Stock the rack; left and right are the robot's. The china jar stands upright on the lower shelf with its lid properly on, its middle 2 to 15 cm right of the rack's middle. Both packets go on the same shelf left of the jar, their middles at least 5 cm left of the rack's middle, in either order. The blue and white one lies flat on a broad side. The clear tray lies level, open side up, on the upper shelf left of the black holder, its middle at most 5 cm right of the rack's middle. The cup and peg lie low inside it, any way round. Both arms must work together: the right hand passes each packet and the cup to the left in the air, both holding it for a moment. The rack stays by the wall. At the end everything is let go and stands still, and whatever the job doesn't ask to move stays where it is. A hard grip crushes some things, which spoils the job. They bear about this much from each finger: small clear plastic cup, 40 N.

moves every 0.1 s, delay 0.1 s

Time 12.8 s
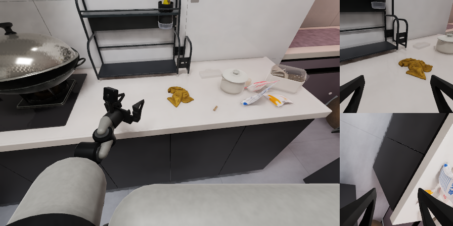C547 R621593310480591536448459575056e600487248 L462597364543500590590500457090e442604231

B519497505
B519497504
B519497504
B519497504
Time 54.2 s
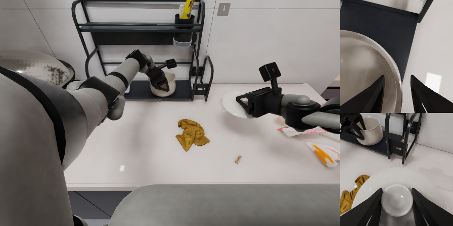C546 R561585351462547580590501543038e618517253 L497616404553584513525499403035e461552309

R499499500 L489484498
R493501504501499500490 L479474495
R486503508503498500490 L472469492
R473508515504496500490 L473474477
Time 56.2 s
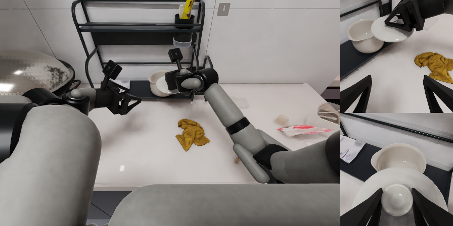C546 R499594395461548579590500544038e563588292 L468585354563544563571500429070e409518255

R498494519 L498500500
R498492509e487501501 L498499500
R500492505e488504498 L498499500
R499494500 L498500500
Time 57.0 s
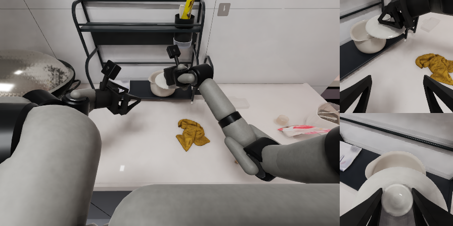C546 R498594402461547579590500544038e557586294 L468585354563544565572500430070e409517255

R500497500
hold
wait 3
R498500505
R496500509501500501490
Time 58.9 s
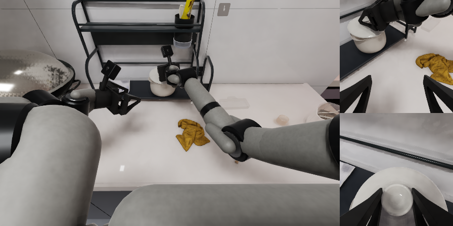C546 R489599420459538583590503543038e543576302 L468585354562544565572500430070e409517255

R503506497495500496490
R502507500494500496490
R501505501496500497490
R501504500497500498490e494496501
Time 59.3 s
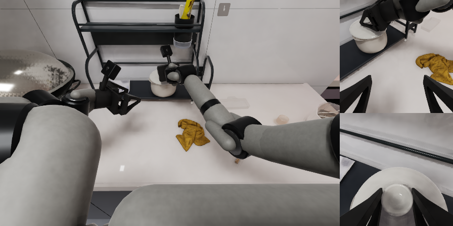C546 R489600419460544580590503543038e543575303 L468585354562544565572500430070e409517255

R501503500
R500503500
R499503499
R500503499
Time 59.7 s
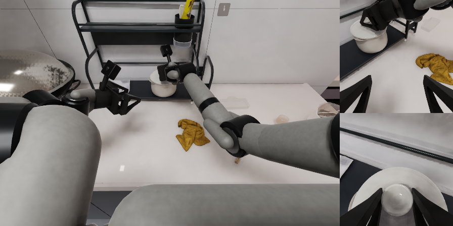C546 R490601419461546580590502543038e542574303 L468585354562544565572500430070e409517255

R500503499
R500502499
R500502499
R499501499
R500500499
R500498499
R500496500
R501495500499500500533
R501493500500500500533
R501491498500500500530
R502488497501501500510
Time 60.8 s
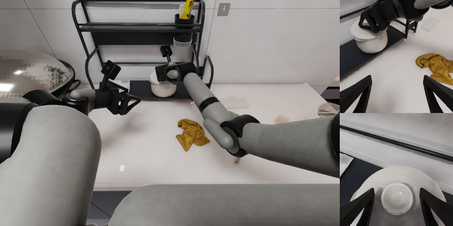C546 R490600419461547579590502543065e542574303 L468585354562544565572500430070e409517255

R509483484
R516482471
R520478460500501500476
R520478453499501500476
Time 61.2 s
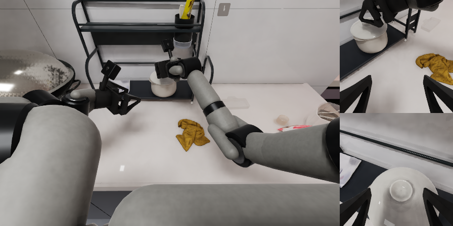C546 R492591411460546579590503543064e546581298 L468585354562544565572500430070e409517255

R531487457498501503481e513532471
R545498465496502505500e515530470
R560511472494503507500
R563514473494502508500
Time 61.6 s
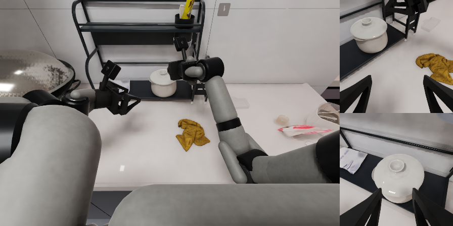C546 R505586395458546578590510543040e552592288 L468585354562544565572500430070e409517255

R562511473495501508500
R560510473495501508500
R559510473495501508500
R559509473494502508500
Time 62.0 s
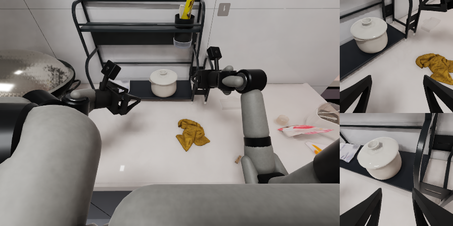C546 R530590386453546576589524540040e563600278 L468585354562544565572500430070e409517255

R558509473494501508500
R558507473495501508500e530502477
R558508473495501508500e533500476
R559508473495501507500
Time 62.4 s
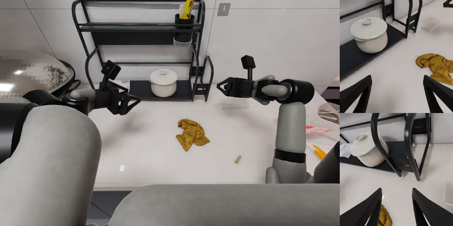C546 R554593376449545573585539535040e573602269 L468585354562544565572500430070e409517255

R556508472494501507500
R556510472493502508500
R555510471493502508500
R555510470492503508500e532488476
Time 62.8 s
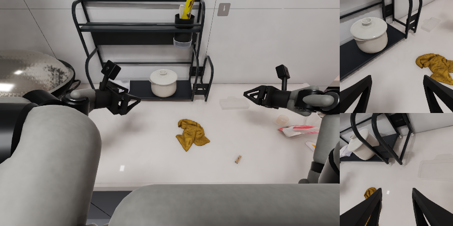C546 R578596365445544571580552530040e584601261 L468585354562544565572500430070e409517255

R554509468491504508500
R556510468491505507500
R553509466491505507500
R551509465490506508500
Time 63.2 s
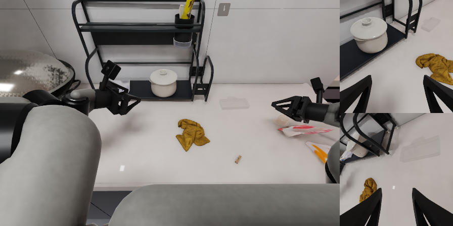C546 R600599353444544570574564519040e595596253 L468585354562544565572500430070e409517255

R551509464489507508500
R550509463488507508500
R548508461488508508500
R548507461488509507500
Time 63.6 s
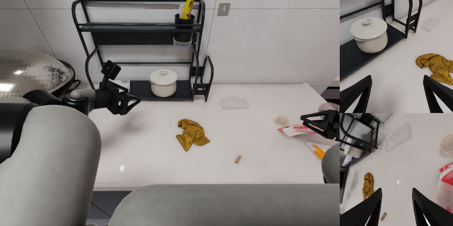C546 R621603339445547569566575502040e603589245 L468585354562544565572500430070e409517255

R549510459486509506494
R549511458485509507494
R548509458485510507495
R546507459485509507500
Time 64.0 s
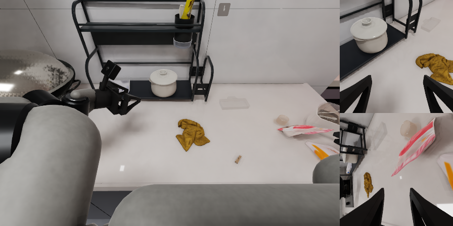C546 R641608323449552568555581479034e613577238 L468585354562544565572500430070e409517255

R545507460485509507500
R546508461485509507500
R533515474488506505500
R518523486490503503500
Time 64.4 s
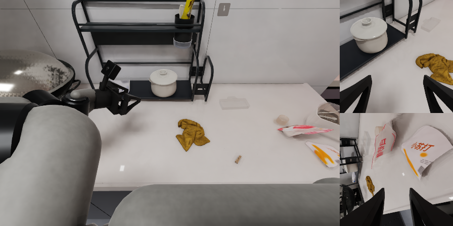C546 R660611307452558566539582457033e620563239 L468585354563544565572500430070e409517255

R501521502495501501500
R496513514
R494503516
R497500507
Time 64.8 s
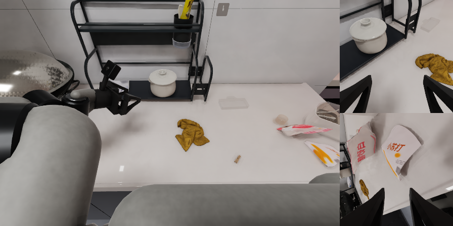C546 R661619306452561563536579450033e622560244 L468585354562544565572500430070e409517255

R499499502
R499498502
R499499502
hold
R499499502
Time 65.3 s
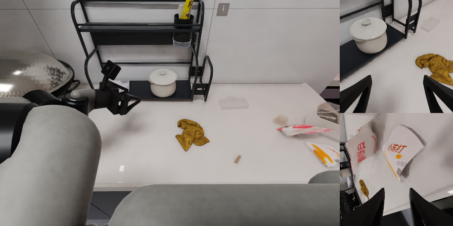C546 R661620307452561563536579451033e622560244 L468585354562544565572500430070e409517255

R499499501
hold
hold
hold
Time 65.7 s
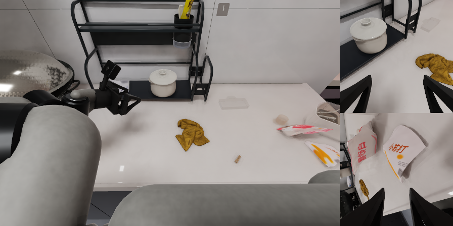C546 R661620307452561563537579451033e621561244 L468585354562544565572500430070e409517255

hold
R498504503
R496508506
R491516512
R488521517501499501500
R486517520e499501509
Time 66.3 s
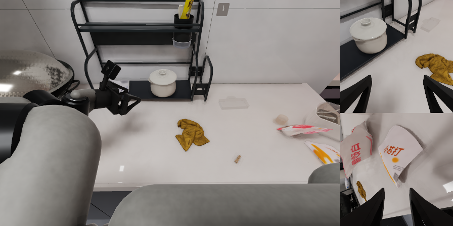C546 R660624309453562562537578450033e621562245 L468585354562544565572500430070e409517255

R488509520
R491504517
R489503517
R490505512
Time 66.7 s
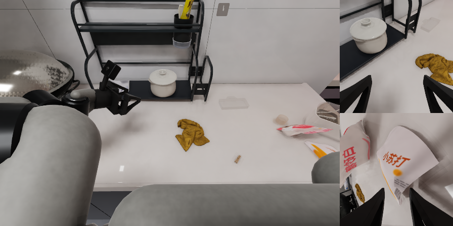C546 R654630316452561563537579451033e620564248 L468585354562544565572500430070e409517255

R490503511
R493501508e501496501
R495500506e503493500
hold
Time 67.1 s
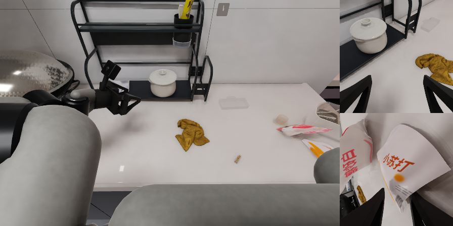C546 R650632321451559564536580452033e620566249 L468585354562544565572500430070e409517255

R502499498
R501500498
R501500498
hold
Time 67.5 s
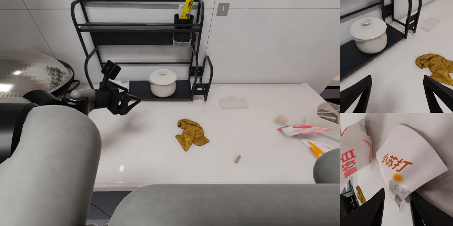C546 R651632321451560563536580452033e620565249 L468585354562544565572500430070e409517255

hold
hold
R500501499500500500486
R500502500500500500486
R500502500500500500475
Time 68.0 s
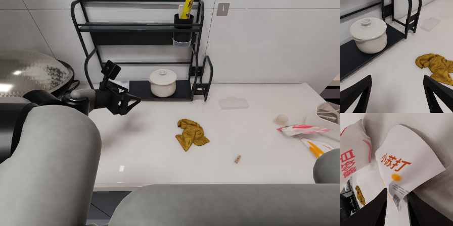C546 R651632321451561563537580452022e620564249 L468585354562544565572500430070e409517255

R500501500500500500483
R501501499499501500489
R501502498499501500489
R501502498499500500489e502495500
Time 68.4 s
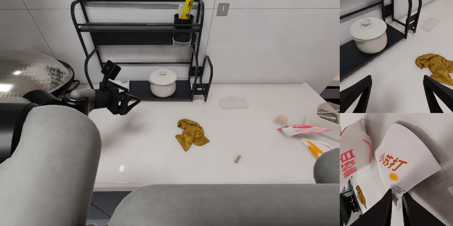C546 R650632321451560563537580452012e620564249 L468585354562544565572500430070e409517255

R501502498e501495500
R501501497
R501501497
R500502497
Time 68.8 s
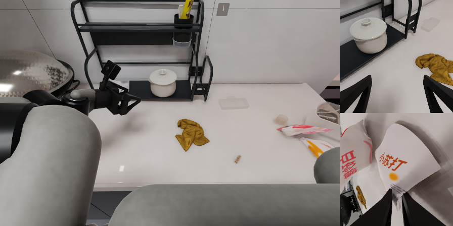C546 R651632322451560563537580453012e620563250 L468585354562544565572500430070e409517255

R500501498
hold
hold
hold
hold
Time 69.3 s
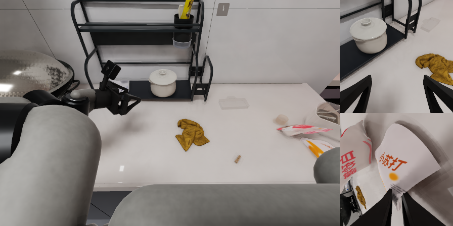C546 R651632321451560563537580453012e620563249 L468585354562544565572500430070e409517255

R500496494 L507496499499503499500
R500491489 L515493497498506498500
R501481478 L534486492495514496489
R500471472 L551479489493520494489
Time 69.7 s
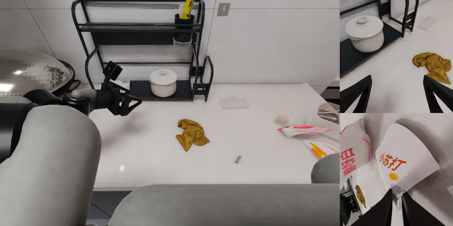C546 R652631317452561563537579451011e620565246 L471586353566545560568497427067e409519255

R493467476504497500491 L561474488493522493490
R484469483507494499491 L563476487492522493500
R469473495513490498491 L566477486493521493500
R460474505517487497491 L567477487494520493500e511547535
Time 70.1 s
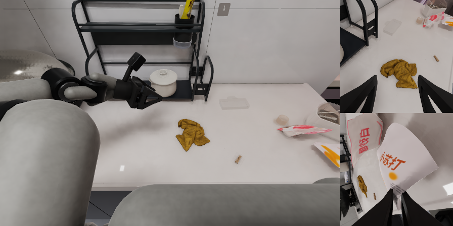C546 R649619309450560563542580457010e618568233 L493579348583546532544482412055e408531261

R452475514521483496491 L563485492496516494500e518541538
R451474518523482495491 L558493497498511496500
R448474520523481495491e487514484 L543497501500506497500
R449474519523482495491e486517489 L528502501
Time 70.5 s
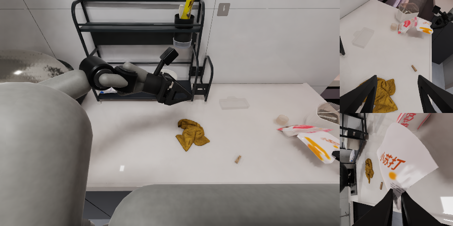C546 R630613313438547563554584490010e613572222 L516576344590541513525474407055e413548273

R450471523525483496491 L510501504
R447472523524482495491 L504498502
R447476522522481495491 L501498501
R446477521522481495491e491518507 L501499501e500490502
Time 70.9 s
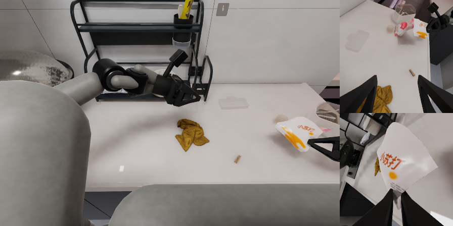C546 R610605321427534559558576528010e609577219 L521577345591541512524474407055e416552276

R446480522522482495491e490521512 Le500489502
R446474526524482496491 L500497502
R448475526523482495492 L498497503
R446479525522481495492 L498499502
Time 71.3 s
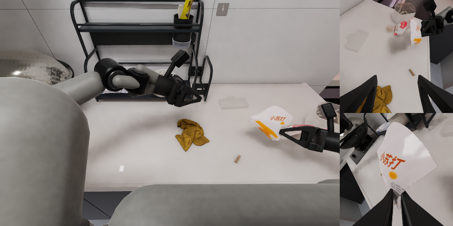C546 R589602329416525548553560560010e607582223 L522578345590541512524474406055e417551277

R444481525522481494492e506503527 L499499501
R446481526523481493492e507501532
R446478527524481495492
R447478526523482495492 Le499490500
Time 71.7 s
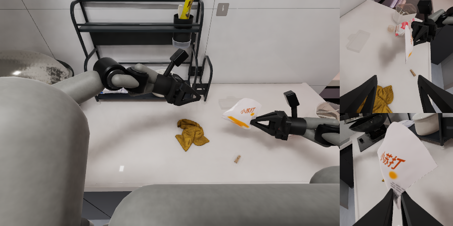C546 R567600338408521532538536585010e609583233 L521577345590541512525474407055e416550277

R453480524520484494492 Le499489500
R461480524519486494492
R475482519514491496492 L500498501
R485483514510494498492
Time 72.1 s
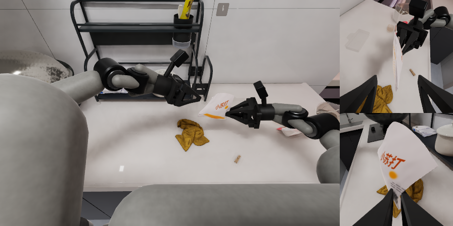C546 R548598345404522516519513597010e612580247 L521578345590541512524474407055e416548277

R494486508506497500492
R498489504503499501492
R500490501
R500490501
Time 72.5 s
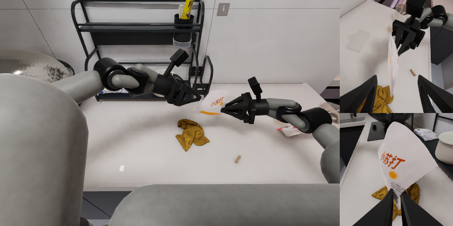C546 R545596348404522515517507598009e611580251 L521577345590541512524474407055e416548277

R500490501
R500490501
R500492501
R500493501
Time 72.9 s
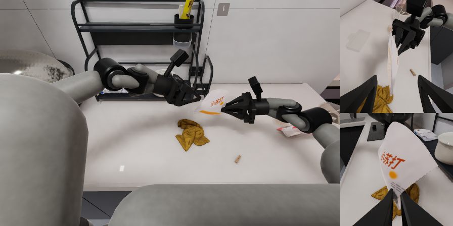C546 R546596348404522515517507598009e611580251 L521577345590541512524474407055e416548277

R500495500
R500497500
hold
hold
